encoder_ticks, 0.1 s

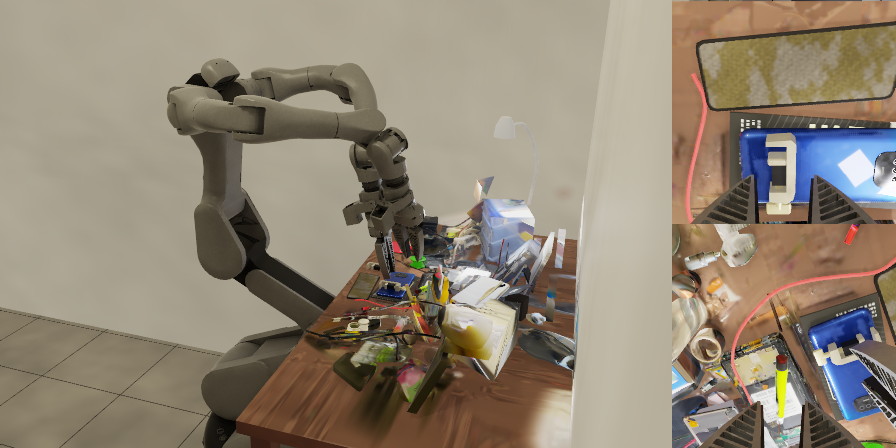R joints 14 -41 -104 -84 -121 51 -42, 608 -101 149, 15 35 -93, -92 39 0, 26. L joints -17 6 121 -80 4 -15 -58, 531 -55 70, 21 1 -98, 0 100 1, 37. Camera 960 -1667 815, -32 88 -34, 94 34 0
2208,1583,865,1090,667,2632,1569,26,1850,2117,3429,1136,2090,1878,1387,37

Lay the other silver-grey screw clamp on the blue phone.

2208,1583,865,1090,667,2632,1569,27,1847,2122,3430,1129,2089,1879,1389,38
